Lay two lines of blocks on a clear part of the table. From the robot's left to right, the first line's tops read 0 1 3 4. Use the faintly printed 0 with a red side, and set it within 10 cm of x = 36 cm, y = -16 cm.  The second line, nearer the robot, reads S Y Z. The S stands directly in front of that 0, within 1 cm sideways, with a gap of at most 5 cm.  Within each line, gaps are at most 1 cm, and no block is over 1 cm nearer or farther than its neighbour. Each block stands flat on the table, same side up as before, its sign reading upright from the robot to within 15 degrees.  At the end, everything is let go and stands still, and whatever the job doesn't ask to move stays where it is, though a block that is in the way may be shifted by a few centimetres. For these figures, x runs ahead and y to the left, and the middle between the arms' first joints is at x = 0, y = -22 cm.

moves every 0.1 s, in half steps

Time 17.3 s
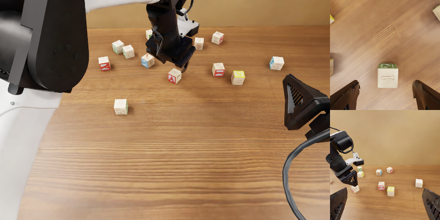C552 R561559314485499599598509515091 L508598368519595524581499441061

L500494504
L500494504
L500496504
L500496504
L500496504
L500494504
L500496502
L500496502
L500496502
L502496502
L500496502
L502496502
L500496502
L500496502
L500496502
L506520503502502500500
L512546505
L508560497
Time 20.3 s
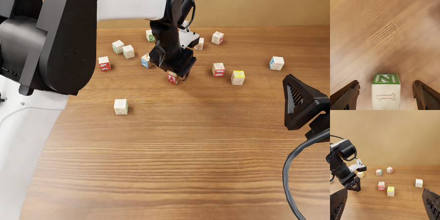C552 R561559314485499599598509515091 L510607369520595525580499440061

hold
hold
L500500500500500500460
L500500500500498500460
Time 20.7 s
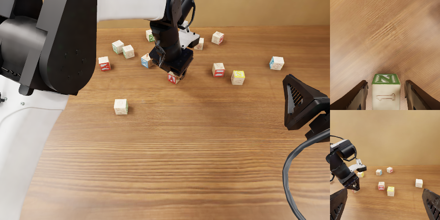C552 R561559314485499599598509515091 L510607369520595525580499440036

L500500500500498500477
L500500500500498500489
L500496502500500500490
L502490502500500500490
L507450509506502497490
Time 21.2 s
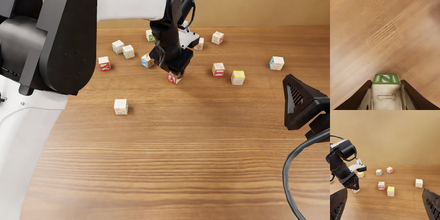C552 R561559314485499599598509515091 L510607369519595525580499440029

L510410515513506495490
L482390502510520497490
L453372491508534501490
L437368449508564501490
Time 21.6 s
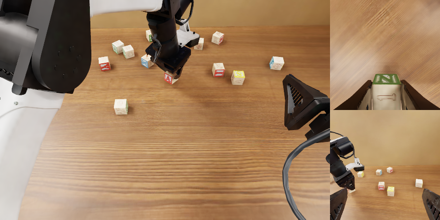C552 R561559314485499599598509515091 L506602364518597518573500431029

L427366428511586495490
L427396412517602492490
L435432409522608486490
L439466411520596486490
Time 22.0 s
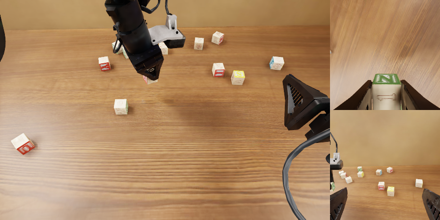C552 R561559314485499599598509515091 L492592350526596510536500407029

L439482415516582486490
L456482439513556487490
L472476463511536487490
L488502483505518490490
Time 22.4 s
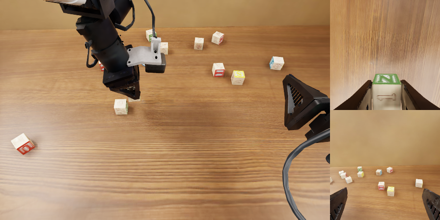C552 R561559314485499599598509515091 L484596339530595502510499400029

L495532489497508494490
L511534489497506494490
L526534485497508494490
L524524484497508494490
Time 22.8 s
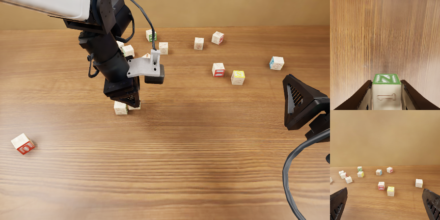C552 R561559314485499599598509515091 L484602338531595501507498400029

L519512490499506494490
L515502494499504494490
L511498495499502494490
L510494497499502494490
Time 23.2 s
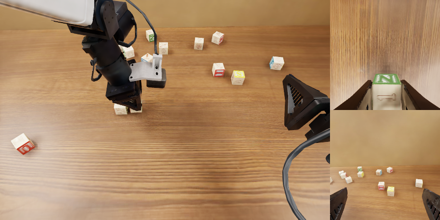C552 R561559314485499599598509515091 L485604337531595500506498400029

L511494495499502494490
L510494497499502494490
L512494497499502494490
L510494497
L508494499
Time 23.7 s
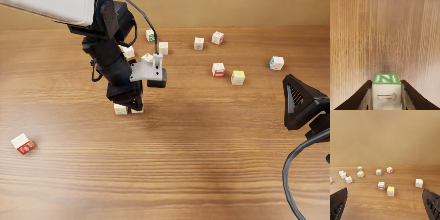C552 R561559314485499599598509515091 L486604337533595499506497400029

L504496498
L502496500
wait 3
L493502505
L487506509
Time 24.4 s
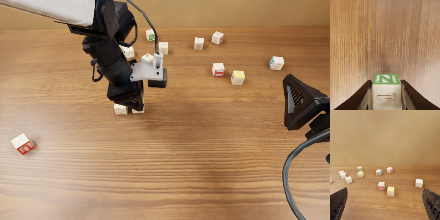C552 R561559314485499599598509515091 L486604337533594499505497400029

L481510512
L480514514
L478512514
L478510516
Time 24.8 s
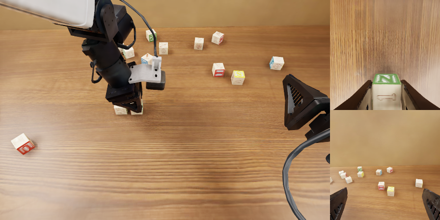C552 R561559314485499599598509515091 L485605337533594498503497400029

L484504516
L486502515
L489502513
L489500513
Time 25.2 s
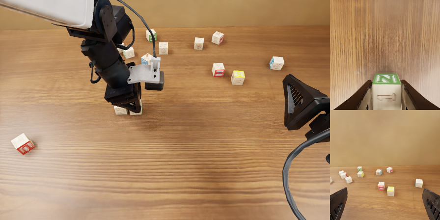C552 R561559314485499599598509515091 L484606337533594498503496400029

L489500513
L489500513
L493500511
L497500508
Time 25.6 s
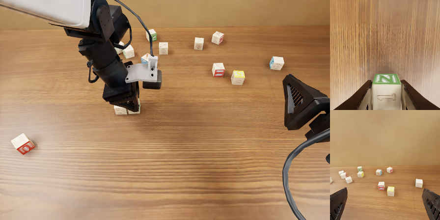C552 R561559314485499599598509515091 L483606338533594498504497400029

L499500506
L499498506
L499496506
L501496506
L502496504
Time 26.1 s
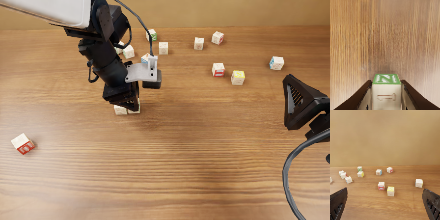C552 R561559314485499599598509515091 L483606338533594499505497400029

hold
hold
hold
L500502500500500500524
L500504500500500500524
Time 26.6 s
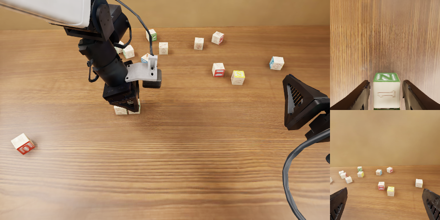C552 R561559314485499599598509515091 L483606338533594499505497400044

L500500500502500500515
L500494500
L503452510506500499500
L506410521512500497500
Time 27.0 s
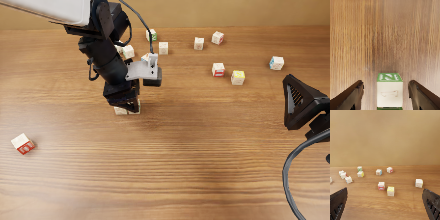C552 R561559314485499599598509515091 L483604340534594500505498400051

L498382522514494501500
L490370515515490506500
L473406525508470515500
L460452538501450526500
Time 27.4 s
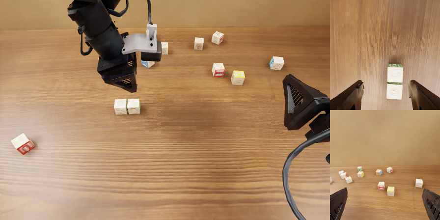C552 R561559314485499599598509515091 L482589344531595505510502401051

L453482567505426527500
L452494595512408523500
L449502601514396520500
L446500597514390516500
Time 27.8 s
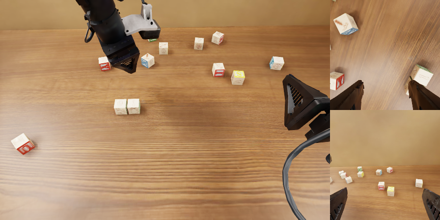C552 R561559314485499599598509515091 L478587358517596521548511413051

L444496593519388510500
L442494592523386506500
L442494590526386503500
L440492590530386499500
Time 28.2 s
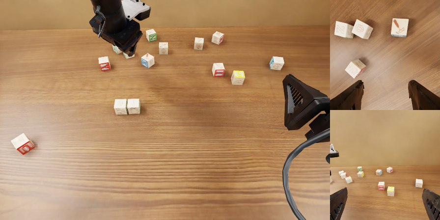C552 R561559314485499599598509515091 L473586373501593537584519449051

L440492592535386494500
L440490590539388490500
L440490588544388487500
L439490586548390483500
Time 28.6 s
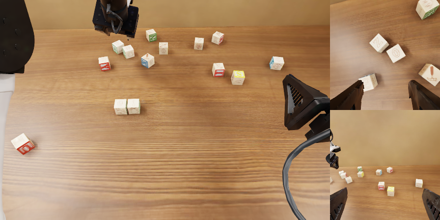C552 R561559314485499599598509515091 L468586389485585551598517501051

L441490584552392481500
L441492582554396480500
L446496571550408481500
L449502561546420483500
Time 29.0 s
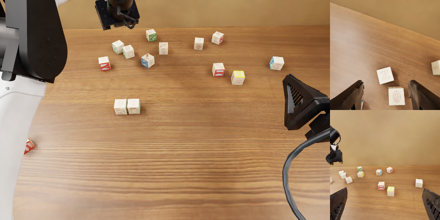C552 R561559314485499599598509515091 L463586403469574560589500546051

L458504540533440489500
L465508523521458496500
L474534503506474503500
L479560494497484506500
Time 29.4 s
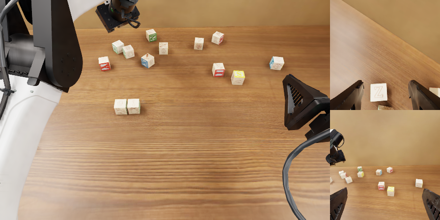C552 R561559314485499599598509515091 L461589408462570561579490560051

L489562493494492503500
L499560492492498499500
L497548490492498499500
L495538489492498499500
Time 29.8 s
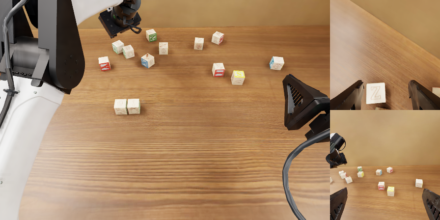C552 R561559314485499599598509515091 L462593409464571561579489560051

L491532489494496501500
L489530489494494503500
L487530489493494505500
L487528489495494506500
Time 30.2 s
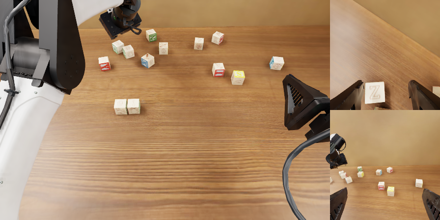C552 R561559314485499599598509515091 L462595409465572560579489560051

L487522489495494506500
L489512493498496504500
L492498497
L494498497
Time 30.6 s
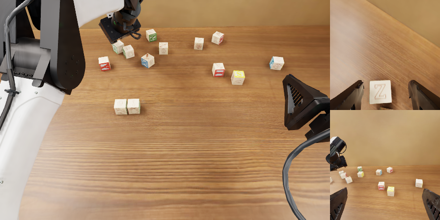C552 R561559314485499599598509515091 L461598407463573558579492561051

L498494500
L500488502
L500488502
L502490502
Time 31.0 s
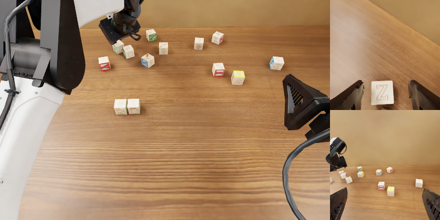C552 R561559314485499599598509515091 L460599407462573557578492562051

L502490502
L502488502
L502488502
L502488502
L502488502
L502488502
L502488502
L502488502
L502488502
L502490502
L502490502
L499480506504494496500
L497468510507488493500
L497492508505490494500
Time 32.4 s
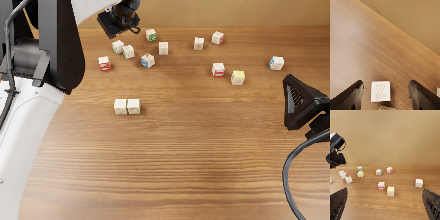C552 R561559314485499599598509515091 L460591408463571559577488563051

L494546501498494498500
L491582489488498503500
L492578485485498504500
L493556491490498503500
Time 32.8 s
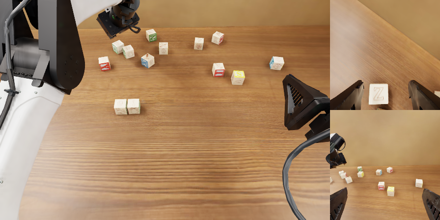C552 R561559314485499599598509515091 L460593408462571559576487564051

L497548494492498501500
L497548494492498501500
L497548494492498501500
L497546494492498503500
L497542494492500503500
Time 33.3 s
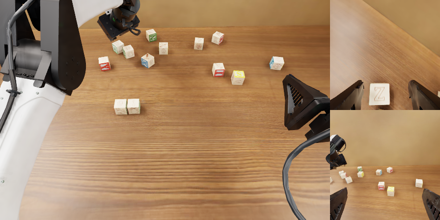C552 R561559314485499599598509515091 L460596408462572558576488564051

L496530496494500501500
L498510498
hold
L500500500
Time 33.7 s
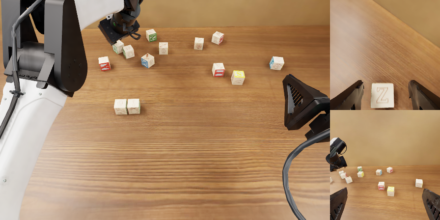C552 R561559314485499599598509515091 L459599408461573557576490565051

L500502500
L500516500
L500530500
L500538498
L498538496
L500524496
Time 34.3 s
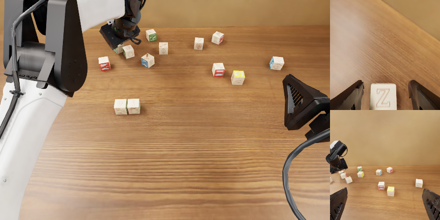C552 R561559314485499599598509515091 L459603408461573556576490565051

L500516496
L500508498
L500506500
hold
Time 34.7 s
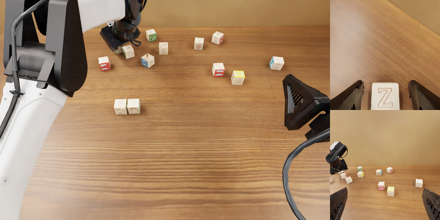C552 R561559314485499599598509515091 L459604407461573556576490565051

hold
hold
hold
hold
